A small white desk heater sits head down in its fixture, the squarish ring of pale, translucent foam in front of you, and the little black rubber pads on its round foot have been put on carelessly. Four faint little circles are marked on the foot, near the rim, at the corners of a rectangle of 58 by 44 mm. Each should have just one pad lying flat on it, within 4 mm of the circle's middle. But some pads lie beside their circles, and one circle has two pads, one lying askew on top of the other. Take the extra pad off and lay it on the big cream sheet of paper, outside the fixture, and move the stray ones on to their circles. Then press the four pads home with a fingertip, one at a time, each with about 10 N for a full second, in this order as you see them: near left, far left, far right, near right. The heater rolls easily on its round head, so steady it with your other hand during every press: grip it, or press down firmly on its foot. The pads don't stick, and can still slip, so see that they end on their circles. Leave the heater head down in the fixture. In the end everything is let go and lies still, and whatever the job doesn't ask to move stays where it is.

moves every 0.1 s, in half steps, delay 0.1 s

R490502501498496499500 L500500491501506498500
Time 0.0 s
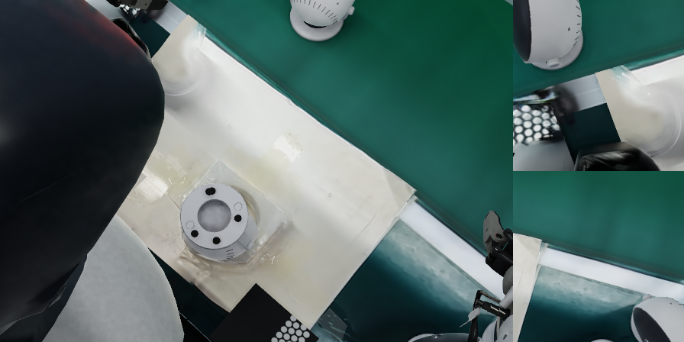C573 R587703293532560573591501459121e531714197 L461734403568560541553498415121e393725308

R482502504496492500500 L501502482499510497500
R459506507489482499494e526464462 L500504463498520495500
R442506509484474496494e536448451 L499506447500530491500e438488493
R433512506481472494491 L497510439500530491500e424484488
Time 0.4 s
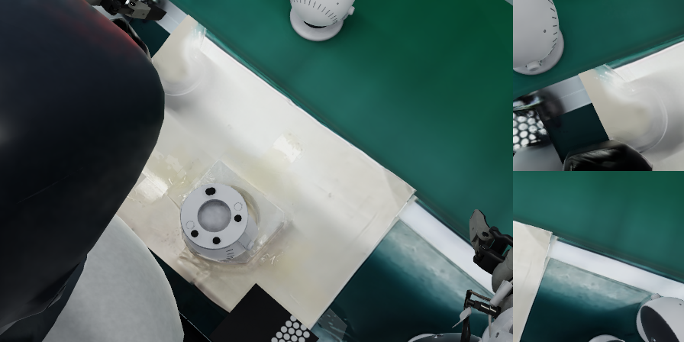C573 R581703295526563573594500467118e533712195 L462733398575557533543496410121e390724307

R429512509483474493494 L495516434500528496500
R437508511487478495500e530452471 L499512440500524496500
R436506513487478495494e539438467 L502508442500524496500e445480492
R434512507483476493494 L504508438499526493500e435474498
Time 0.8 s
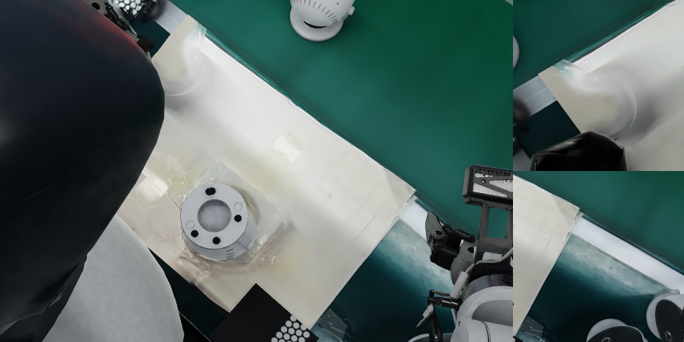C573 R567705297516570570598495484110e538704190 L462735386583552518525495403121e379722305

R436510508487478495500 L501512439500526496500
R435506510486478497494e539446496 L501516439498524495500
R430508512486476497495e546436500 L503514436499526493500e452476504
R441508508486478492500 L502512442498524495500e447470510
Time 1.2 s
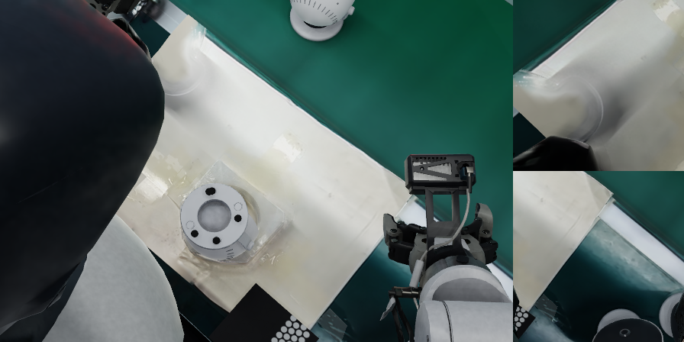C573 R554708299506576565600492500103e545695189 L464736374588547503506494400121e370718304

R438508509487478495494 L500518438499526497500
R431506514487476495494e531484540 L503516436499528493500
R434504516489476496500e531482540 L505516441499524493500e438452539
R436504513489476496494 L501522439499526497500
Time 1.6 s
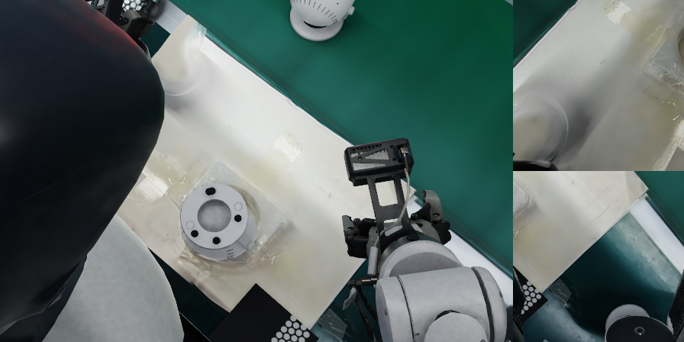C573 R541710301499582557598490517096e551691194 L465737362590542487488495401121e361712307

R432506515489476496495 L504522434497528496500
R432506515490476497500 L503520440498526495500e464454553
R431506517490476497494e528474557 L503522440500526496500e474456556
R430508516487476495495e536454559 L505526437500528496500
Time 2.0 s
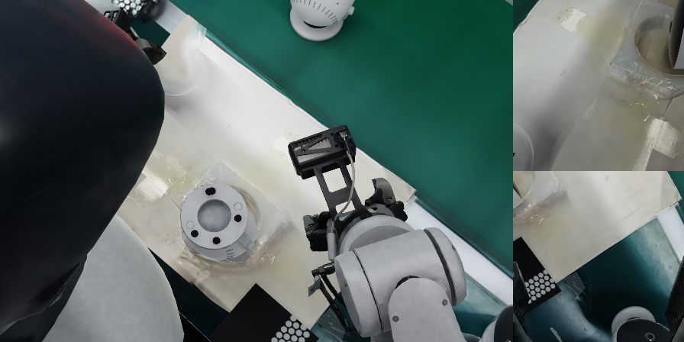C573 R528712303492587548594490533091e555691205 L466740350588537471470496405121e353704317

R440506513488478493500 L507522442500526496500
R438508514489476496494 L510522444498526495500e505482549
R431512514488476498494 L511522442499528493500e511484554
R436512513489478496500e517458573 L508526448500526496500
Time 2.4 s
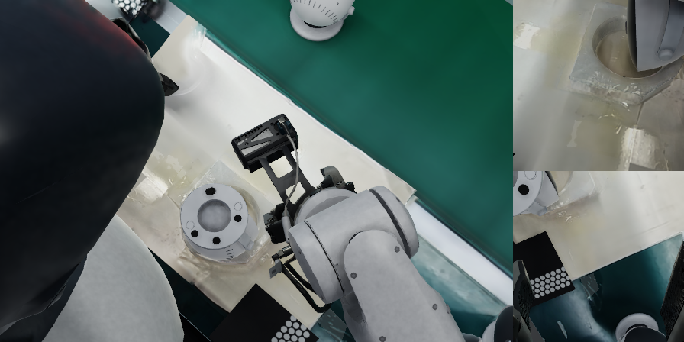C573 R514715305487591538587492549084e560684217 L468744338583533455453498412121e353700326

R438510514488476493494e512456577 L514526450500524496500
R437512515487474495495 L519528449499524493500
R437514515489476496500 L518528451499522493500
R442516514490482497495e493472571 L514522467499514497500
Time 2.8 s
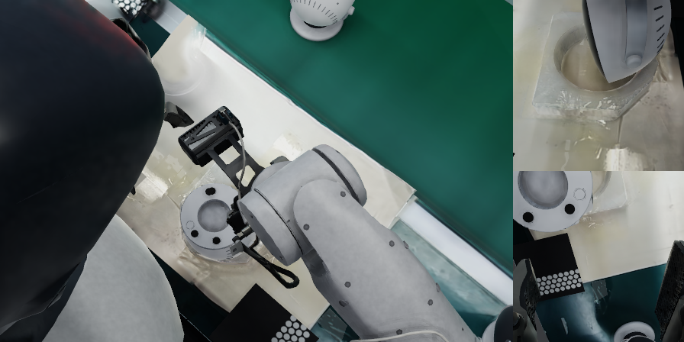C573 R502717308484595528578495563077e561678232 L471749328575530441438501421121e357701332

R451514510490484497495e494468561 L509514480499508497500e513492530
R463512509493486496500 L507510488e508484532
R468510508495490497500 L500512491502504501500
R474508506496492498500e495470534 L502506492
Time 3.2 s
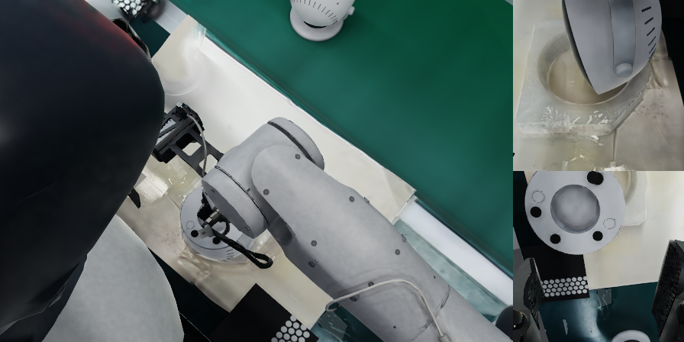C573 R493720310483596520571498571073e560674243 L473752324573528437434502425121e360701337

R481506506498494499500e501458523 L503504495500502500500
R491504504 L502504496e506480531
R491506504496498498500 Le505474537
R489506503e498466517 L496504500
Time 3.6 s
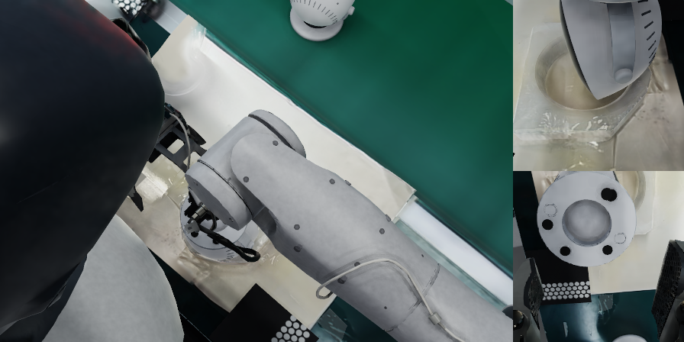C573 R489722311483597518568499573073e559669248 L474752323572528437434502425121e361699339

R489506503498496499500e499456515
R497504505 Le505484521
R494504503499496497500 Le505478528
R493504501e496466511 L496502500
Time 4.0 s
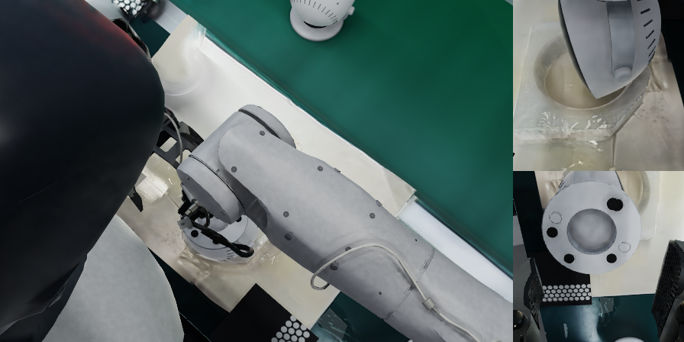C573 R487723311483597516567499574073e559664251 L474753323572528437434502425121e362697343

Re499466506
R505498503
hold
hold
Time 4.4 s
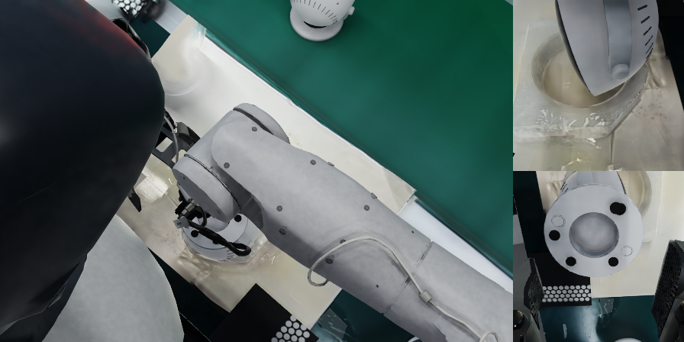C573 R486723311483597516566499575073e558660252 L473753323572528436433502425121e362696344

hold
hold
hold
hold
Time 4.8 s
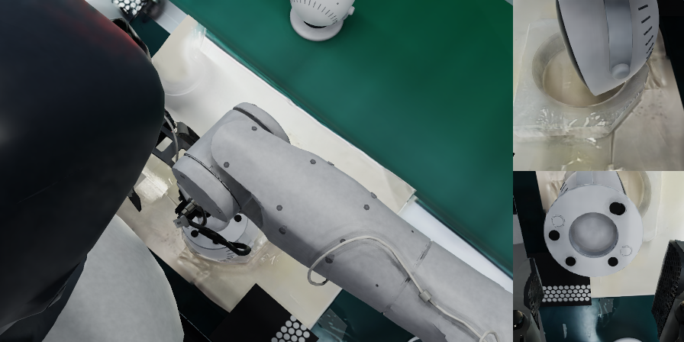C573 R486723311483597516566499575073e558660252 L473753323572528437433502425121e362695345

R496510491500500500488 L505506491493500501500
R493518484500500500488 L511512481487498499500
R487532470497500501477 L521522466481496501500
R482542463497500501483e502492496 L528526458476494503500e531530494
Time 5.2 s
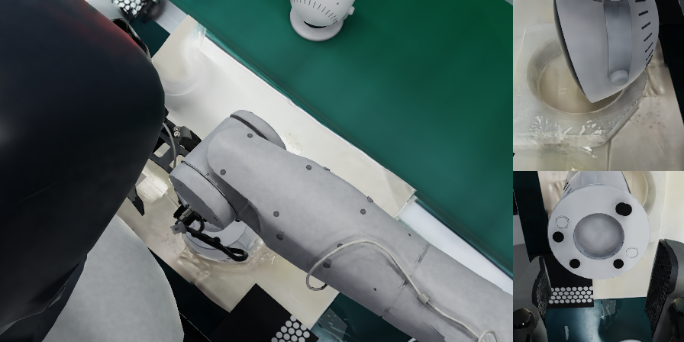C573 R485725310483597516566499575060e558661252 L475754321573524436434498425121e364698344

R480546462500500500475e501492498 L531524456483496502500e532526499
R488540468499498497483 L530520462495500502500
R490530476498498499490 L524512472
R493522484 L520508479
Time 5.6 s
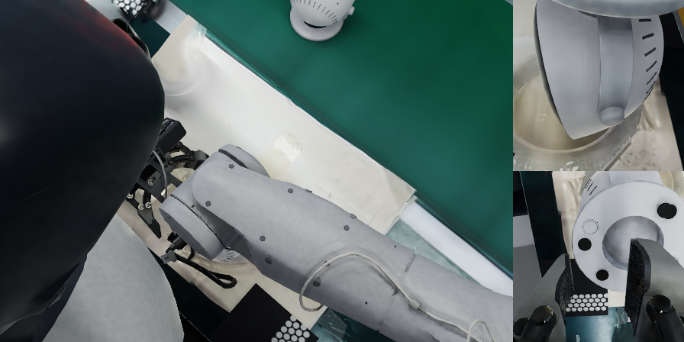C573 R482734303483597516567499575032e558661252 L481758312574519435436490424121e369703343

R496516491 L520508484
R497512494 L519506483e518504510
R496510495 L514506487e516500513
R497508496e499492502 L508506489
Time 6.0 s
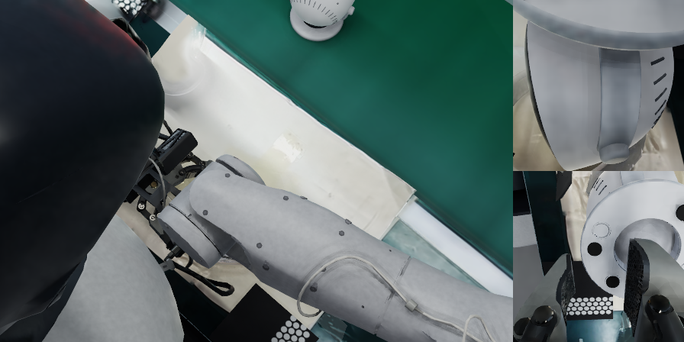C573 R481736302483597516567500575032e558662252 L485759310574519436436490424121e371705342

R497508496e499490502 L508504493
R501504498 L509504491
L508504493
L509504491
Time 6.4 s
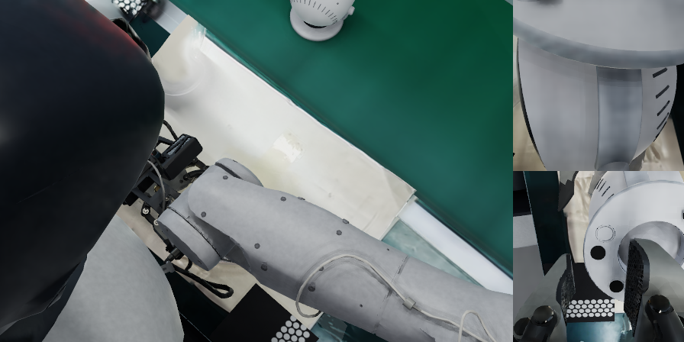C573 R481737302483597515567500575032e558661252 L486760308574519435436490424121e373705343

L507504495e512498511
L504502497e509496512
hold
L499504502500500500463
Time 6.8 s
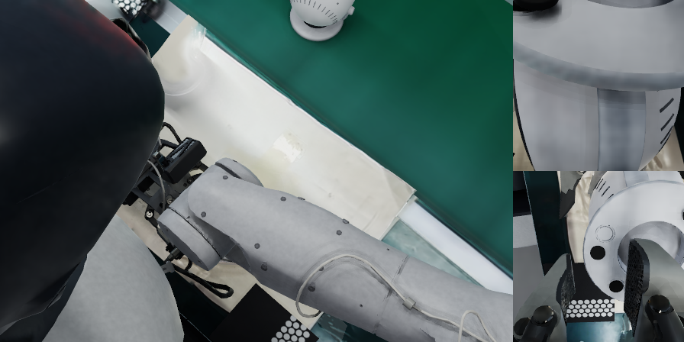C573 R481737302483597515567500575032e558661252 L487760307574519435436490424121e374705344

L500502500500500500463
L500502500500500500474
L501500498500500500493
L501500498500500500493
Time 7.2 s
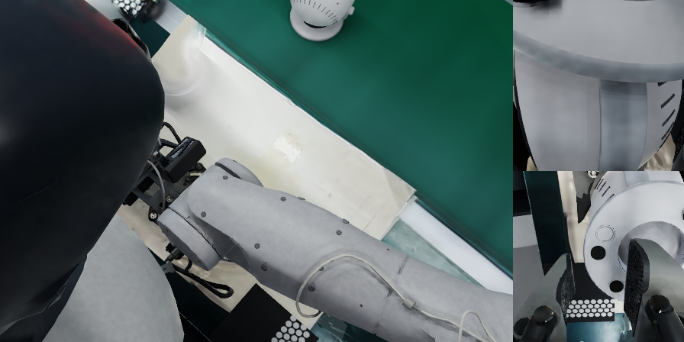C573 R481737302483597515566500575032e558661252 L487760307574519435436490424091e374705344

L501500498500500500493
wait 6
R501510498500500500484
R502520496500500500484
R500520496500500500489
R501512498
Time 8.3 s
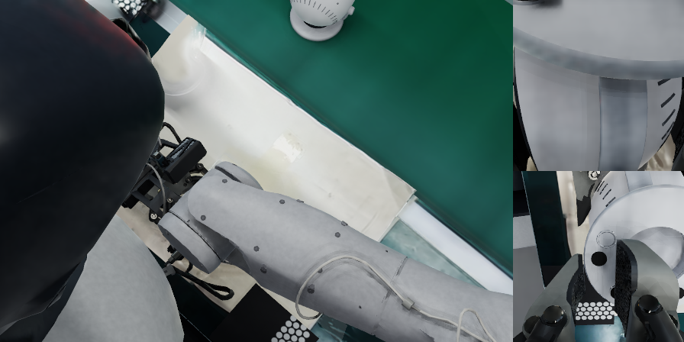C573 R481739301483597516566499575018e558662252 L487760307574519435436490424091e374705344

R501506498
hold
hold
hold
R502502501500502500491
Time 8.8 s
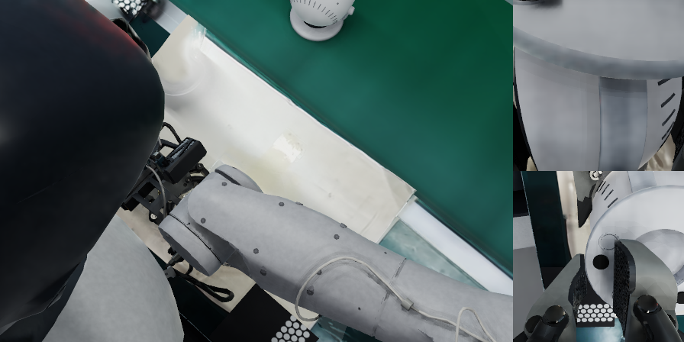C573 R481740301483597516566499575016e558663252 L487760307574519435436490424091e374705344

R502502501500500500491
R501502498499500502495
hold
hold
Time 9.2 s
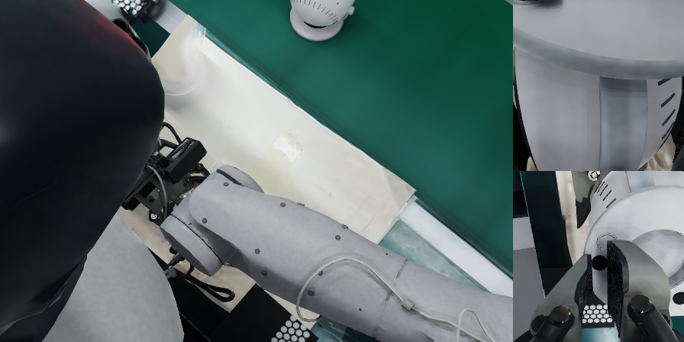C573 R481740301483597516566499575008e558663252 L487760307574519435436490424091e374705344

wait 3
R500498500
R500494500
R497492505
R494492511
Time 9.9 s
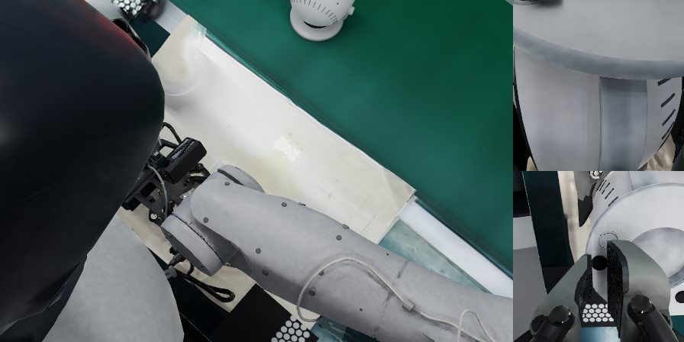C573 R481740301482597515566500575008e558663252 L487760307574519435436490424091e374705344

R494492515
R495492513
R495492513
R495494513
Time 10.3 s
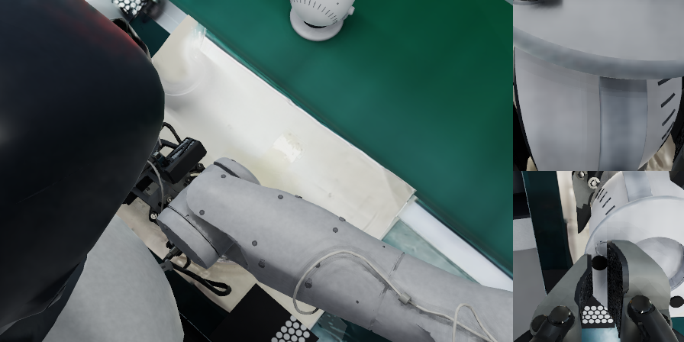C573 R480739303482597515566500575008e557663253 L487760307574519435436490424091e374705344

R496494511
R498496508
R500496504
R501496503
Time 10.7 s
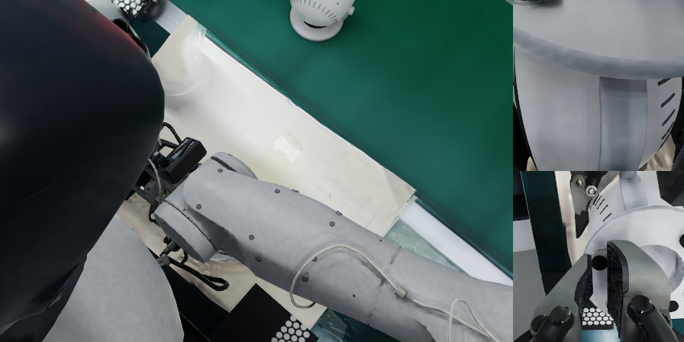C573 R479739304482597516566500575008e557663255 L487760307574519435436490424091e374705344

R501496503
R501496503
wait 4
R499506502
R499512502
R499512502
R498508499
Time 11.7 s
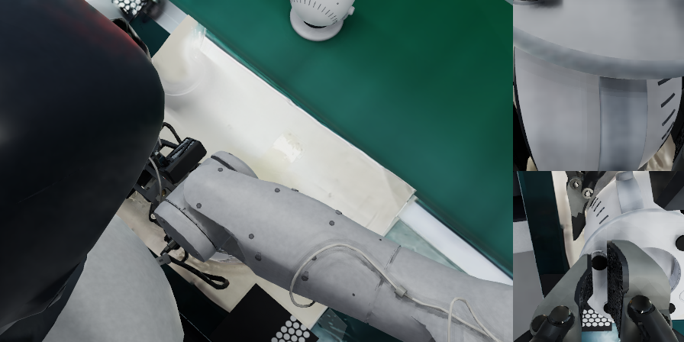C573 R479739305483597516566500575008e557663255 L487760307574519435436490424091e374705344

R497504501
hold
R500502500500500500508
R500502500500500500508
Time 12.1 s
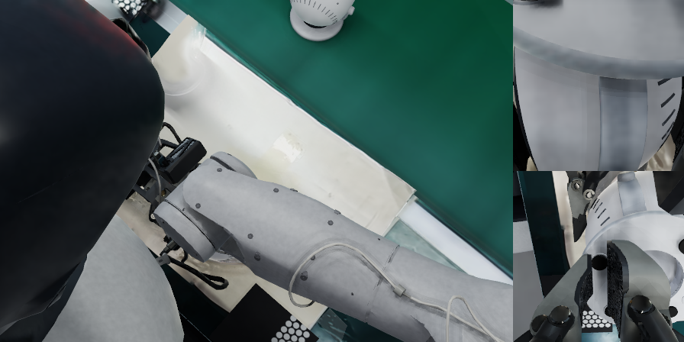C573 R479740305483597516566500575009e557663255 L487760307574519435436490424091e374705344

R500502500500500500506
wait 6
R500496500
R500492500
R521490503500500500505
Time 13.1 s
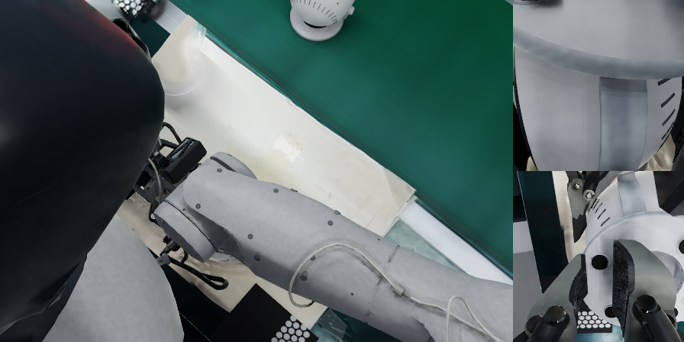C573 R479740305483597516566500575015e557663254 L487760307574519435436490424091e374705344

R543488505500500500505
R553488507501502498508
R549490506501502498506
R540492506
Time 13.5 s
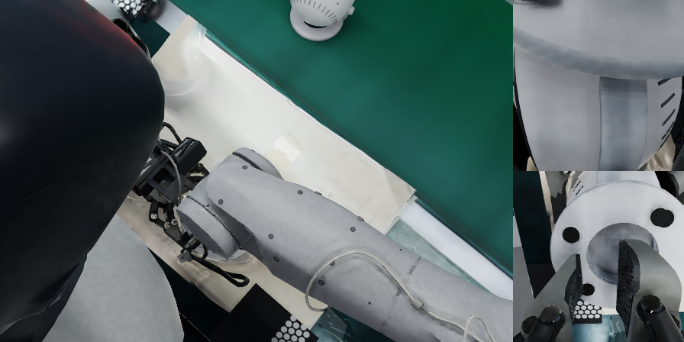C573 R487738305483597516566500575024e559661249 L487760307574519435436490424091e374705344

R531496506
R526496503500502500505
R521496503500500500505
R517496502
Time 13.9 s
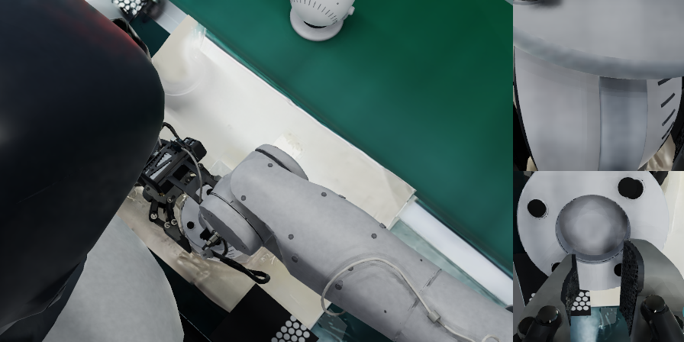C573 R492738306483597516566499575027e561660245 L487760307574519435436490424091e374705344

R515496501
R513496501
R512496502
R512498502
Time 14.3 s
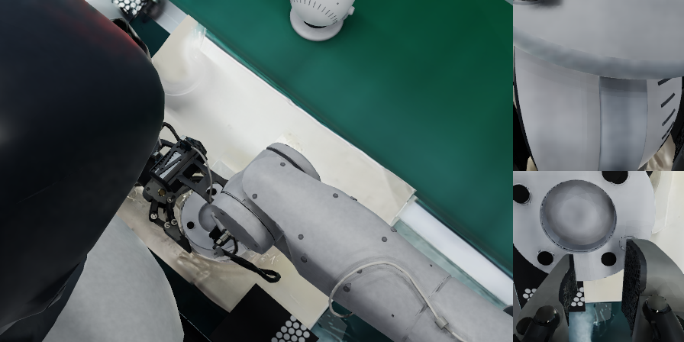C573 R495738306483597516566499575029e562660243 L487760307574519435436490424091e374705344

R511498501
R506498501
R504496502
hold
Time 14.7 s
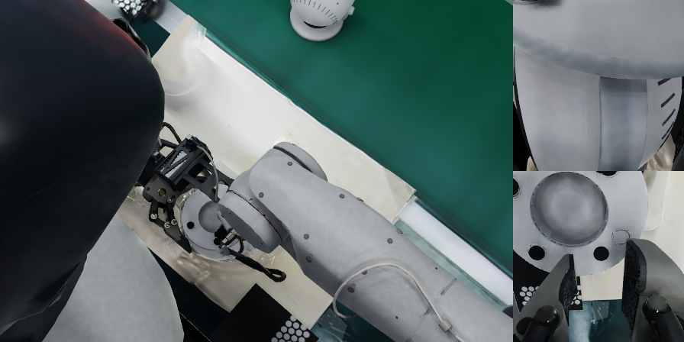C573 R496738306483597516566499575029e562660242 L487760307574519435436490424091e374705344

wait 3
R500506500500500500487
R500516500500500500487
R498518499500500500491
R497514496
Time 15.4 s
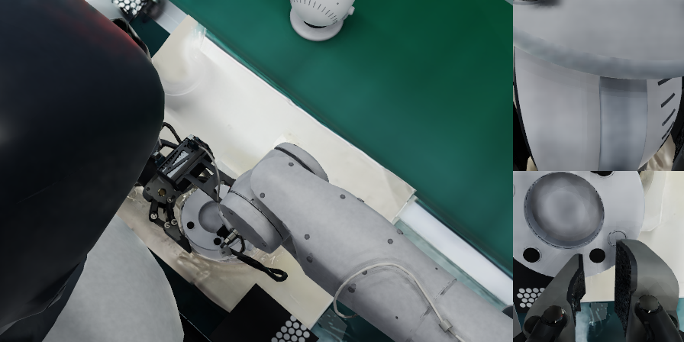C573 R497739307483597516566499575017e562660242 L487760307574519435436490424091e374705344

R498506499
hold
hold
hold
R498502499500500500491
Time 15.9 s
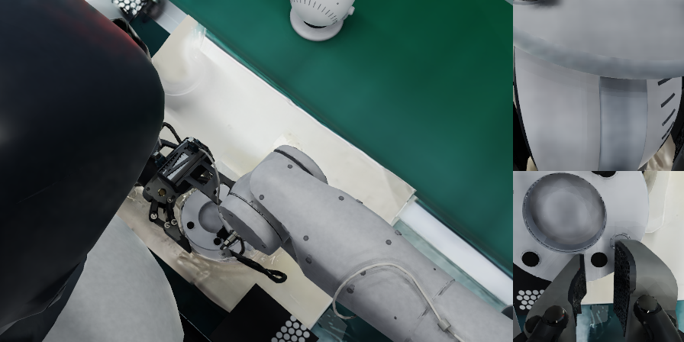C573 R497740306483597516566499575017e562661243 L487760307574519435436490424091e374705344

R500502500500500500491
R500502500500500500495
hold
hold
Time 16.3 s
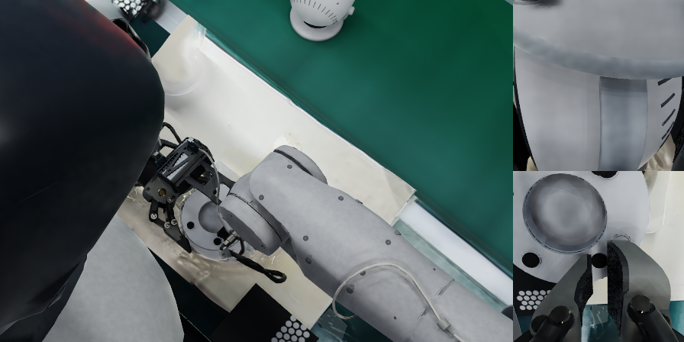C573 R496740306483597516566499575008e562661243 L487760307574519435436490424091e374705344

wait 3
R500496500
R500494500
R499492506
R499490513
R500492516
R499494513
R499494513
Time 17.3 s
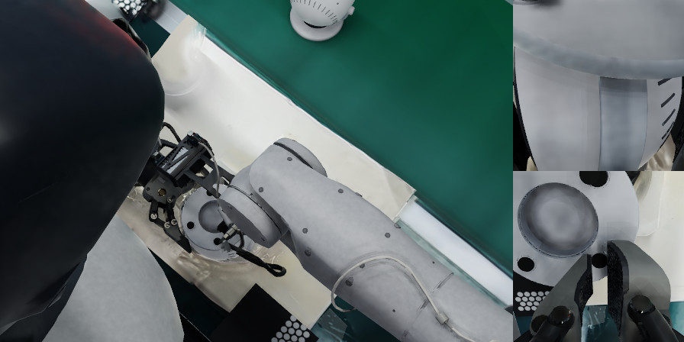C573 R496739308483597516566499575008e561661244 L487760307574519435436490424091e374705344

R499492513
R499492513
R501494507
R501496503
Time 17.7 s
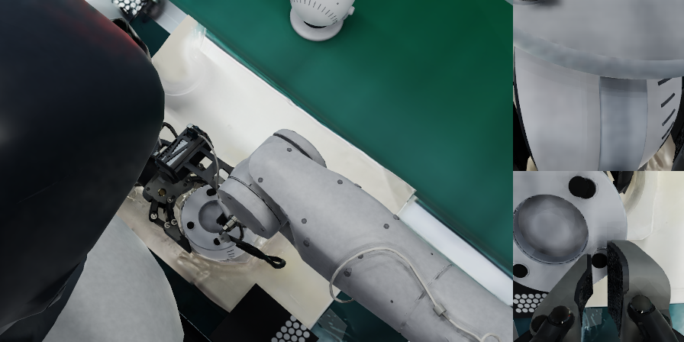C573 R496739311483597516566499575008e561660246 L487760307574519435436490424091e374705344

R500496500
R500496500
R499496502
hold
hold
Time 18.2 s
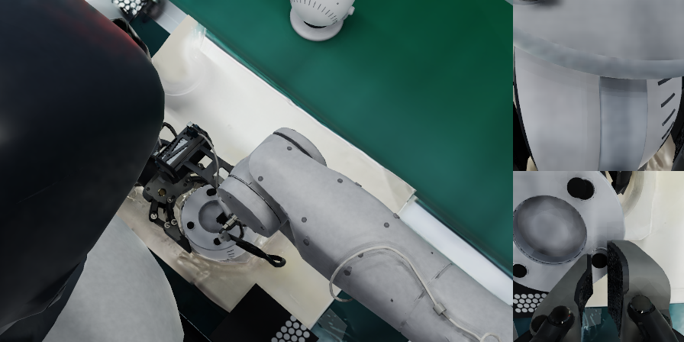C573 R496739311483597516566499575008e561660246 L487760307574519435436490424091e374705344

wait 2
R503506499
R503512499
R503512499
R501508498
R501504498
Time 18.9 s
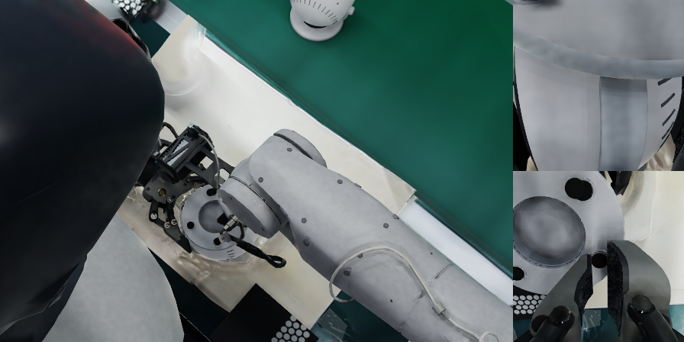C573 R496740311483597516566499575008e561661246 L487760307574519435436490424091e374705344

hold
R500502500500500500508
R500502500500500500508
R500500500500500500505
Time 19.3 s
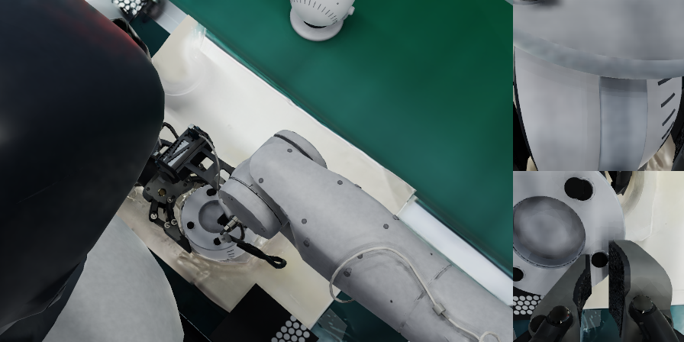C573 R497740311483597516566499575012e561661246 L487760307574519435436490424091e374705344

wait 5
R500496500
R500492500
R496492503500492500500
R494492503500486500500
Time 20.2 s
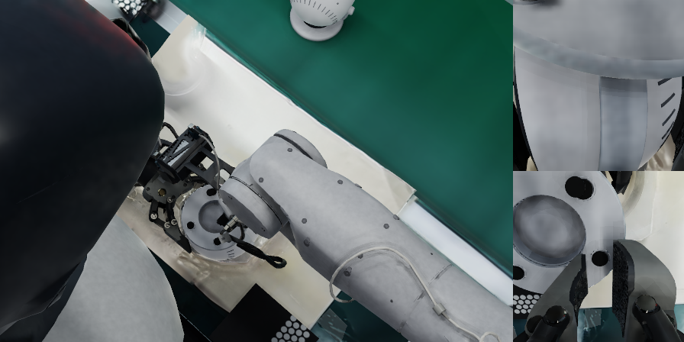C573 R496739311483597515565499576015e561661246 L487760307574519435436490424091e374705344

R489492508500476500500
R485492510500466500500
R483494514500464500506
R483494514502466501506
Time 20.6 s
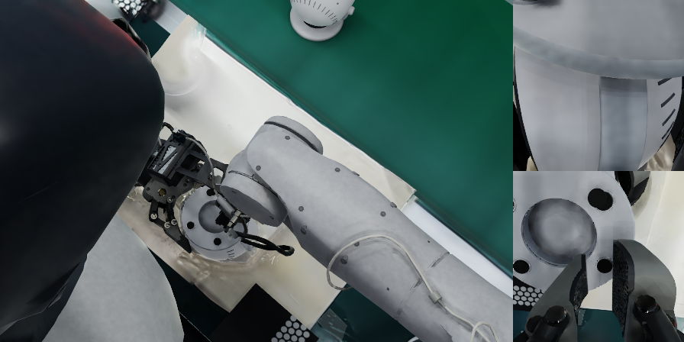C573 R494738311480597511549500587016e560660249 L487760307574519435436490424091e374705344

R483494514503466499507e489508524
R482494513501464498500e488510526
R478496511500464500505
R482496513502468501500
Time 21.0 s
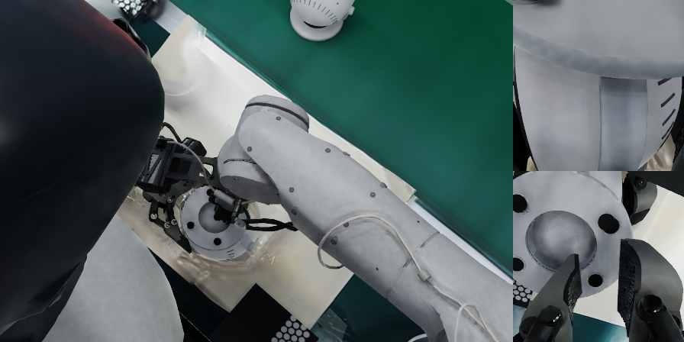C573 R491737314478597506525500597023e558660253 L487760307574519435436490424091e374705344

R488496509502480501500
R490498506500484500500
R488498505500480500500
R488498509500478500500
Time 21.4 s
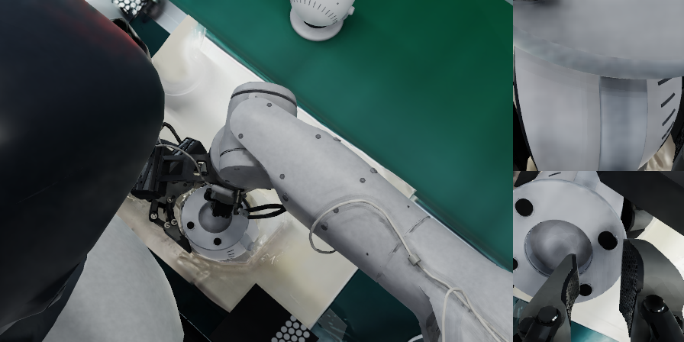C573 R488737315477597502507500600025e555660257 L487760307574519435436490424091e374705344

R491498509500484500500
R492498507500486500500
R494498503500492500500
R496498503
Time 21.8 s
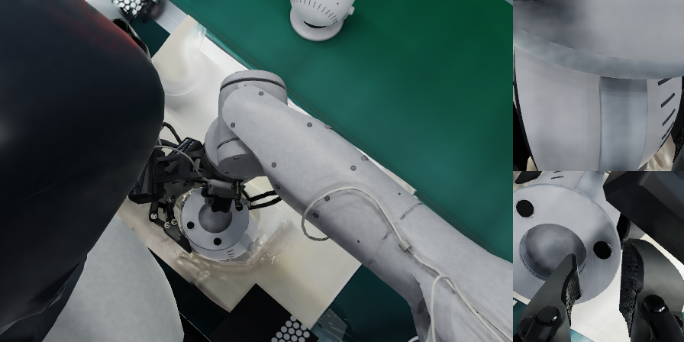C573 R487737316477597499497500600025e554660260 L487760307574519435436490424091e374705344

hold
hold
R497498501502508501500
R497498501502518501500
R497498501502528501500
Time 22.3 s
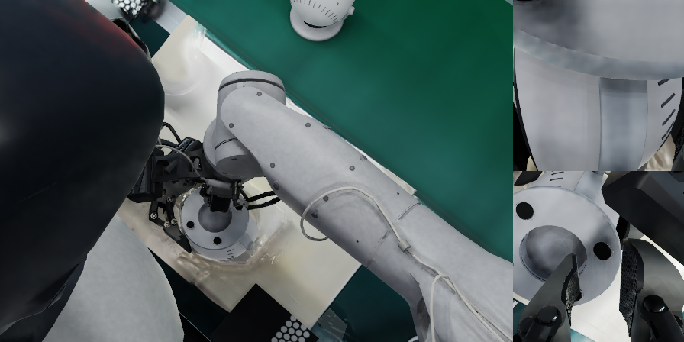C573 R487737316477597501501500600025e554660260 L487760307574519436436490424091e374705344

R497498501500532500500
R498498499499534502500
R500498500501536503500
R500498500502536501500
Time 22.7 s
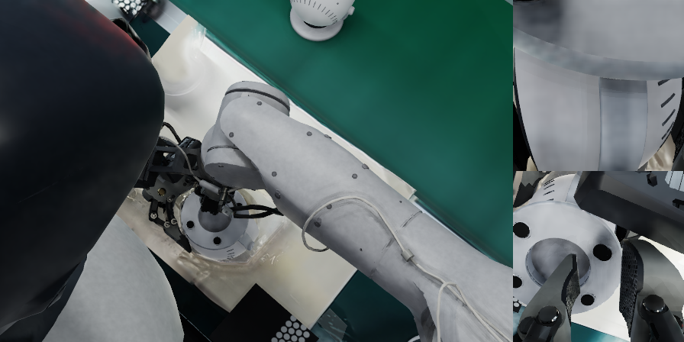C573 R486736317478597508529499596025e555660258 L487760307574519435436490424091e374705344

R497500496500534500500
R496500495499534502500
R498500495499534502500
R498500495500526500500
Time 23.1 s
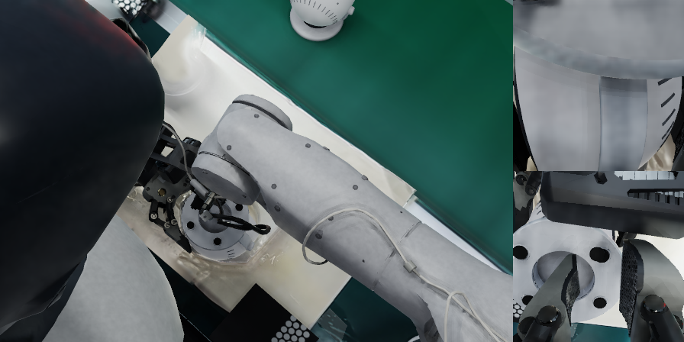C573 R486736317480597513550499587025e556661256 L487760307574519435436490424091e374705344

R498500495500520500500
R497500496499510502500
hold
hold
